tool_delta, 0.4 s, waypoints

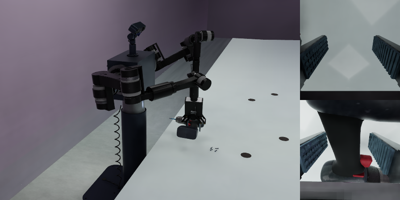R 242 774 1657, 7 95 31, -98 0 21, 61. L 279 654 1930, 0 100 -1, 16 1 99, 67. Base. Camera 853, 0 34 94, 100 0 0

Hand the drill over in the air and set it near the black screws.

R576511502500500500459 L497512498500500500501 B500500499
